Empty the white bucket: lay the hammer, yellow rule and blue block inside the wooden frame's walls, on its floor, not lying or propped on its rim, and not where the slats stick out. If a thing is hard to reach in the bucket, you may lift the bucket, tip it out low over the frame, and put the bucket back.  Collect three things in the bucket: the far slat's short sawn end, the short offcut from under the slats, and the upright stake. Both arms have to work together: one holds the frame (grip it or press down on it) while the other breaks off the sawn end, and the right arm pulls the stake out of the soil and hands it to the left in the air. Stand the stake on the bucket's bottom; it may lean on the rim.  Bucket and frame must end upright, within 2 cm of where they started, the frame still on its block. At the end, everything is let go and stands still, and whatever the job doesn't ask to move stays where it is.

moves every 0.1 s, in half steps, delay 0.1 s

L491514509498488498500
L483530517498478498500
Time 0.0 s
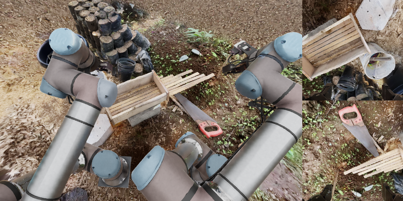C558 R595643377503588547400502503088 L439647384500589545400498503088

L466558536494456494493
L451584551491436493493
L432614569489414489487
L419638581487396487487
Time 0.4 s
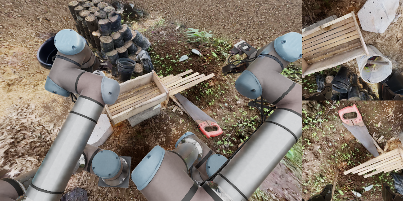C558 R595643377503588547400502503088 L436653388495590543401500488085

L408656592487382487486
L402666597485374485488
L398672601485368485486
L396676601483366485488
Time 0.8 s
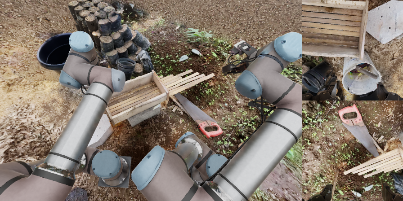C558 R595643377503588547400502503088 L425670398483593532417504444073

L396674603485364485485
L396676603483364485487
L400672601485364485486
L406668596485366483488
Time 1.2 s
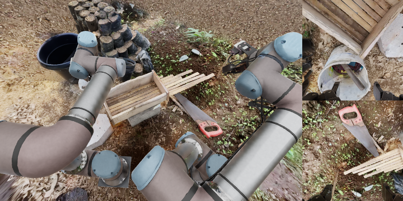C558 R595643377503588547400502503088 L413691410476596513460502408060

L419648581487374485489
L432628565487380485492
L449596545489400487494
L462572533491418489495
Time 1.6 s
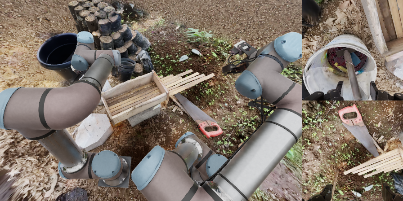C558 R595643377503588547400502503088 L403709421481598495512498401050

L477546520493444492500
L487528511496466496500
L492514507498482498500
L496508504500490500500
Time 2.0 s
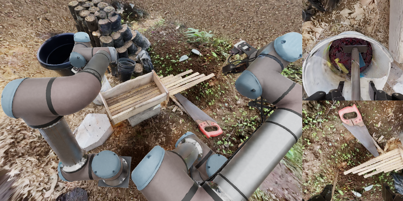C558 R595643377503588547400502503088 L400716423487598488538494408046

L498504502
hold
hold
hold
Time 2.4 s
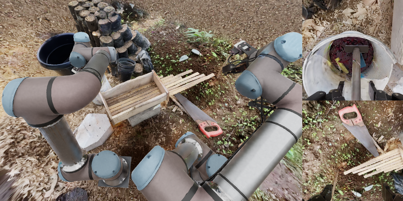C558 R595643377503588547400502503088 L400716424487598488541494409046

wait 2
L498528494498500498500
L493556488
L491578485
L489592483
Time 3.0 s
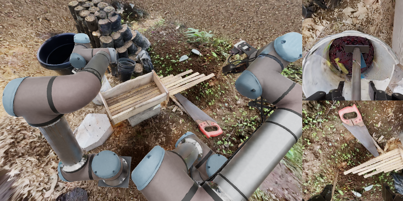C558 R595643377503588547400502503088 L399719423487598487541494409046

L489592485
L489590485
L493566488498500500460
L495542492498500500460
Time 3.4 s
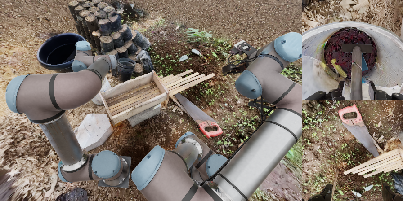C558 R595643377503588547400502503088 L398730421488598487541493409046

L498522496498500500460
L500508498
L500502500500500500464
L500500500500500500476
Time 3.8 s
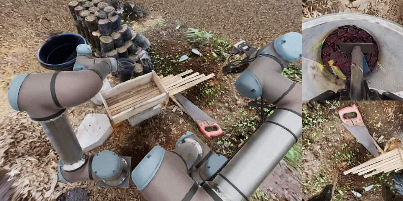C558 R595643377503588547400502503088 L398734421488598486542492409024

L500500500500500500476
L500500500500500500476
L496478498
L492456497
L488422497
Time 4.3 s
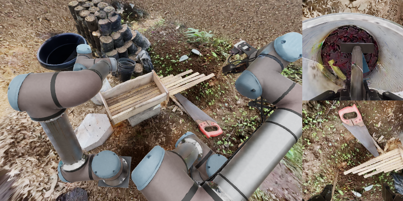C558 R595643377503588547400502503088 L398733421488598486542492409024

L482392499
L478360499
L474336498
L472326498
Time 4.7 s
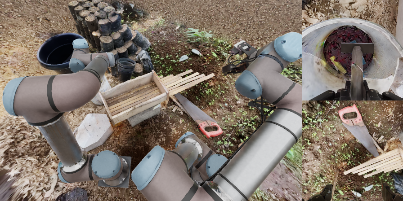C558 R595643377503588547400502503088 L396722420488598486542492409024

L472322496
L476346496
L480368495
L486408497
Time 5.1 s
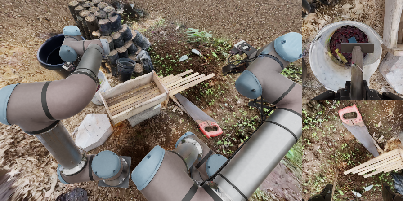C558 R595643377503588547400502503088 L393703420488598486542492409024

L492440499
L496466500
L498480500
L498490500
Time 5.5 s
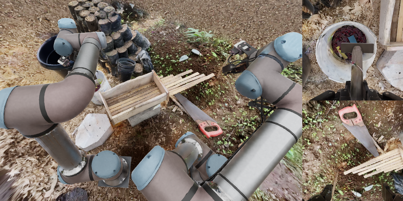C558 R595643377503588547400502503088 L391694419488598486542492409024

L498496500
hold
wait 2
L514500497496514498490
L528498492492526497490
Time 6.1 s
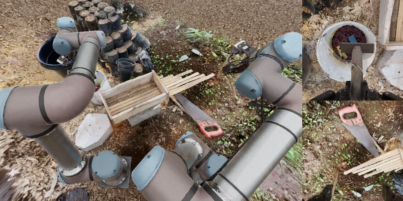C558 R595643377503588547400502503088 L391693419488598486541492409024

L553496485484552495490
L575494479475574492490
L604492471467604490490
L626490466461626486490
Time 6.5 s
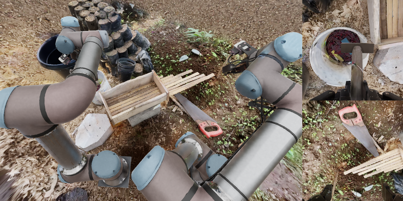C558 R595643377503588547400502503088 L396693418487598483524486404024

L644488461455646485490
L656486458451658483490
L659492456449664483490
L659500454449666481490
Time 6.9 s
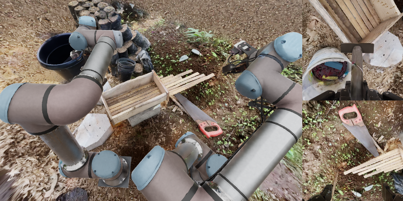C558 R595643377503588547400502503088 L413691414480595476467470410024

L655522450449668481490
L651542446449668479490
L644578439449670479490
L638606433448670477490
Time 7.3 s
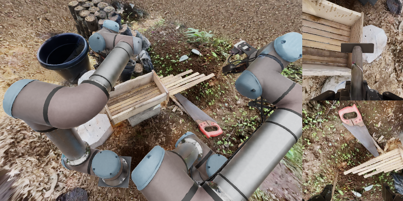C558 R595643377503588547400502503088 L431693409469591474417461460024

L632634429448670475490
L627652426448670475490
L616654428450660475490
L604652431452650477490
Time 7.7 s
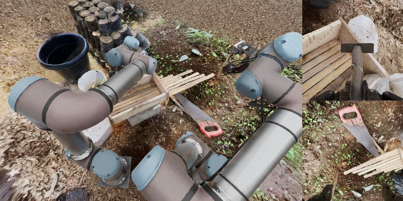C558 R595643377503588547400502503088 L448707401461590479411469533024

L575636445456628477490
L549624459459608479490
L526604472467578484490
L513588481475554488490
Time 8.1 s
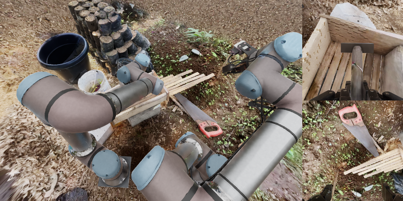C558 R595643377503588547400502503088 L458724395460591485441487580024

L503574486484534493490
L497564490490520495490
L495548492494510496514
L496534494498504498514
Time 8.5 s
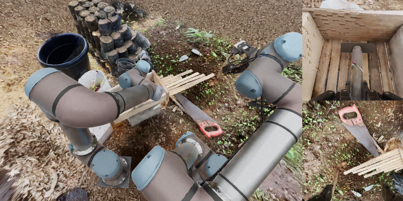C558 R595643377503588547400502503088 L459733393461591485456496590024

L498522496498502500514
L498512496498500500514
L500508496498500500513
L500506496
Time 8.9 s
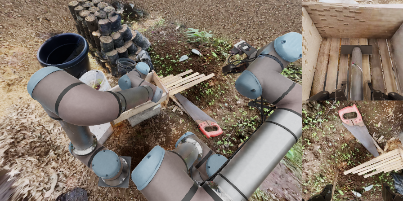C558 R595643377503588547400502503088 L459736393462591485457497590038

L500504496
L500504496
L500504496
L500504498
L500504498
L500504498
L500504498
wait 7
L506470502
L512440505
L515402509502492500500
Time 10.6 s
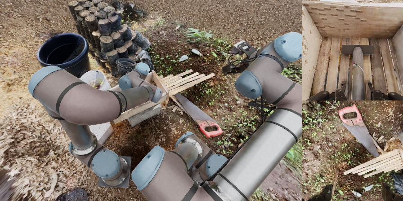C558 R595643377503588547400502503088 L459736392462591484457498590038

L517374513502486500500
L501364516504466502500
L487362517506446504500
L455376519512410507500
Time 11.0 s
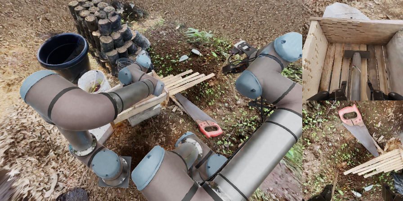C558 R595643377503588547400502503088 L460723394462591482452497587038

L429392521515378509500
L407406522519352511500
L393416525521336513500
L381434526521326513500
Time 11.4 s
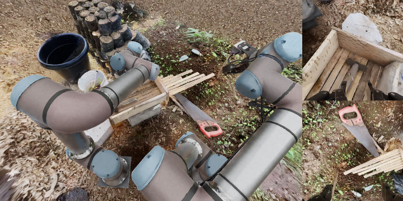C558 R595643377503588547400502503088 L453710396470591472418491557038

L375446526521322511500
L365468525523320509500
L357488525523318509500
L347512526524316506500
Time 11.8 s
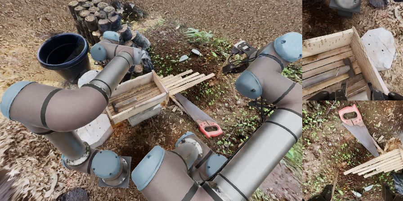C558 R595643377503588547400502503088 L438703399490593465402484486038

L341530526526316506500
L341544524526320504500
L341554522526324504500
L367558519526340504500
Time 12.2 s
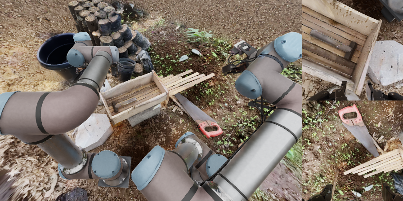C558 R595643377503588547400502503088 L420706402510597477440487421038

L393558517524354506500
L427550513520382507500
L452542509516404507500
L472526506510436503500
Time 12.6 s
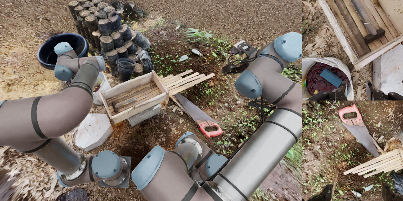C558 R595643377503588547400502503088 L406713404517599495498496400038

L484516503506460502500
L492508501504478502500
L496502500502490500500
hold
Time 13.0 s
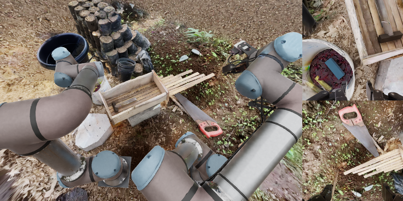C558 R595643377503588547400502503088 L404716405516599502519499402038

hold
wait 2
L502520502500498500500
L504544504500494500500
L508566505500494500500
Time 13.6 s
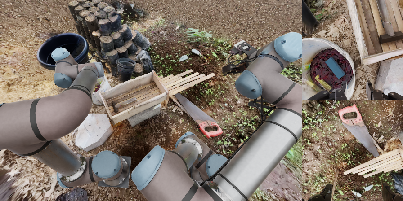C558 R595643377503588547400502503088 L404717405516599503520500402038

L510582505500494500500
L512584503
L512582503
L510560501500498500463
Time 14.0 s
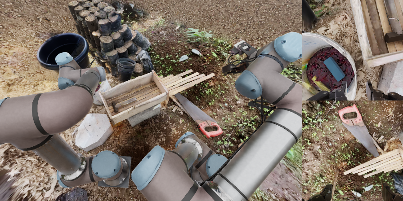C558 R595643377503588547400502503088 L405725405516599503523500403038

L506540502500500500463
L504522500500500500463
L502512500
L502506500498500500473
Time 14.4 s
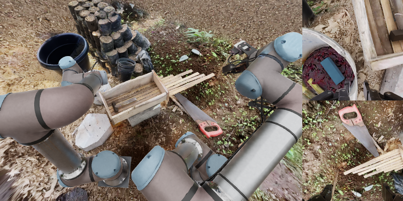C558 R595643377503588547400502503088 L405730406516599504523500403021

L502504500498500500486
L500504500498500502495
L500502500498500502495
L500502500500500502495
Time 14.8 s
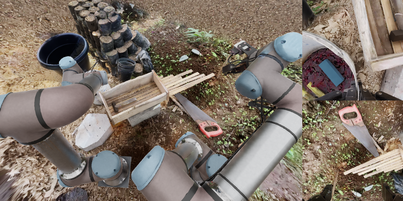C558 R595643377503588547400502503088 L406731406516599504523500403005

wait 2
L496480500
L494458500
L492430501
L488406505
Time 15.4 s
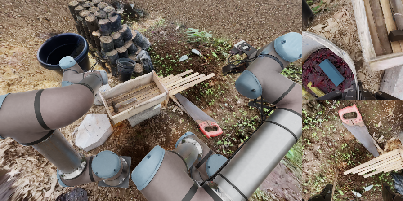C558 R595643377503588547400502503088 L405729405515599503523500403005

L486374505
L486348505
L486328505
L486316505
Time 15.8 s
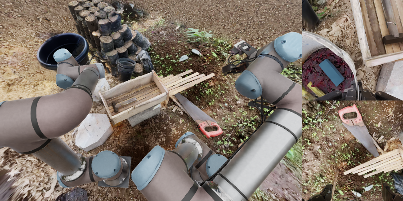C558 R595643377503588547400502503088 L404716406515599503523500403005

L488336503
L490358503
L492402501
L494436500
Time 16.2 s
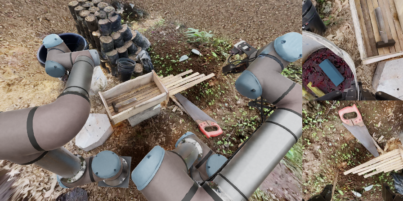C558 R595643377503588547400502503088 L403697406515599503523500403005

L496464500
L498480502
L498488502
L500494502
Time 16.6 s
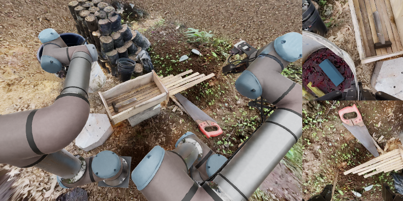C558 R595643377503588547400502503088 L402691406515599503523500403005

L500494502
L500496502
L500496502
L504486506495510508495
L511476509491520517495
L521454519482538531495
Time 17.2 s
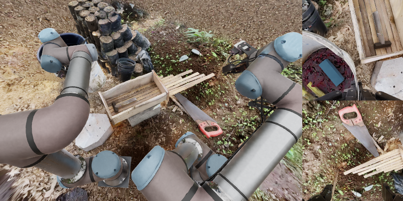C558 R595643377503588547400502503088 L402690406514599503522499403005

L530436528475554546495
L539418538468568556495
L543404543464578564495
L545396547462584569495
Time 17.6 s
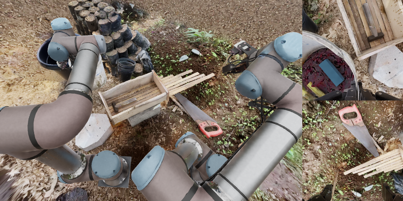C558 R595643377503588547400502503088 L406684409497600492504492400005

L547390551461586573495
L548388553461588573495
L550386555461590575495
L556390553459590573495
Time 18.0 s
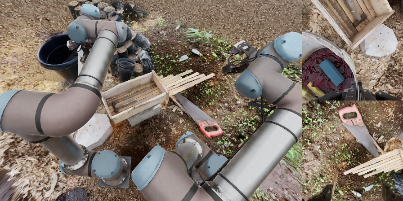C558 R595643377503588547400502503088 L411671414464592483474472407005

L559396550459588573495
L573410543459586571495
L583422539458586569495
L604442529454586569495
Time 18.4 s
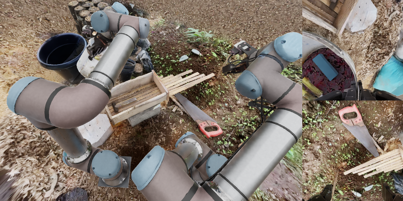C558 R595643377503588547400502503088 L418659419433573487456447428005

L624460520452586567495
L647486506448584567495
L664506495448584566495
L679524486446582566495
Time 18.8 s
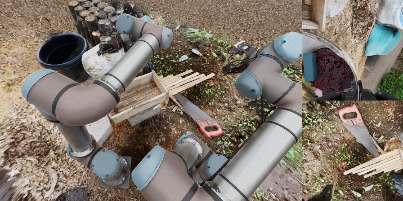C558 R595643377503588547400502503088 L432654422414551502453423457005

L689534480446582564495
L695544473448576566495
L696548469450572565495
L684556466464556568495
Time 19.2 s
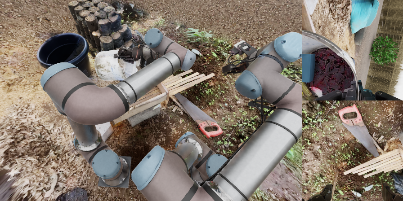C558 R595643377503588547400502503088 L454658420407529523468406490005

L670560463481542571495
L654564458499528574495
L643566455513516575495
L623562454521510571495
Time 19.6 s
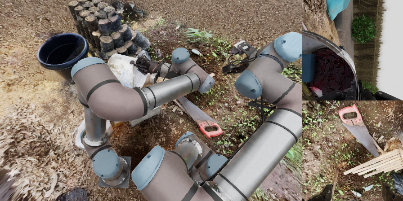C558 R595643377503588547400502503088 L474665415408506539496400504005

L609556455524506567495
L593550456526504560495
L579544455524502557495
L569540455523502553495
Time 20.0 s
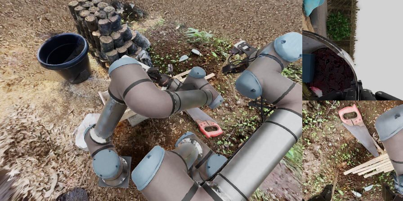C558 R595643377503588547400502503088 L487672410412477540523403495005

L559534456521502549495
L555530454521502549495
L551526455521502547495
L551522453521502549495
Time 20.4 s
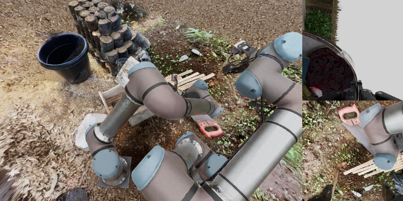C558 R595643377503588547400502503088 L495677404419455537543411486005

L551518451523502551495
L549514453521500549495
L545512455521500547495
L534508468516500533495
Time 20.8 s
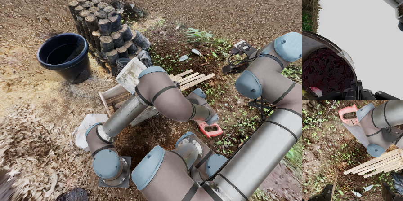C558 R595643377503588547400502503088 L500679399430437532560423478005

L525504478510500523495
L515502489505500514495
L508502495503500508495
L506500498
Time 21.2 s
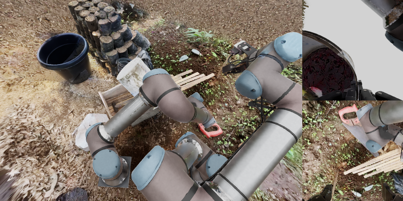C558 R595643377503588547400502503088 L503680395437428529568431474005

hold
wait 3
L491490511495500488495
L479478521489500479495
L457458541479500457495
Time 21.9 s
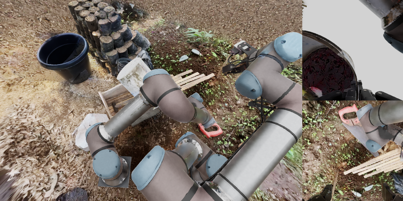C558 R595643377503588547400502503088 L504680395438427529568431475005

L438440556472502438495
L406426572463502418495
L383418582458502405495
L363416587457500395495
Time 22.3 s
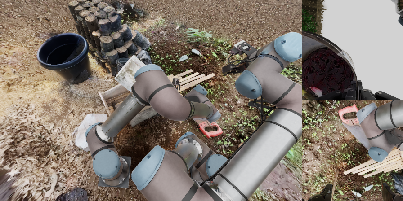C558 R595643377503588547400502503088 L496673401423447535550415483005

L352416590457500391495
L343424584471492390495
L337430581483486391495
L326442573503470396495
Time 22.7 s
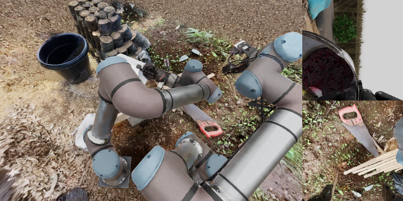C558 R595643377503588547400502503088 L478665412408493538508400500005

L320452568519458399495
L313470558534442404495
L313484548544430407495
L320510536550420411495
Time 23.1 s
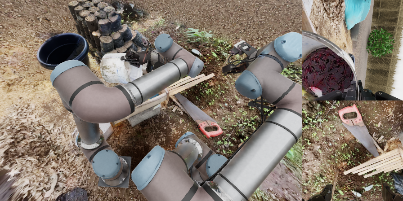C558 R595643377503588547400502503088 L457660419408531523466406493005

L329532523553414414495
L344564508555408418495
L357590495555406422495
L372618480555402426495
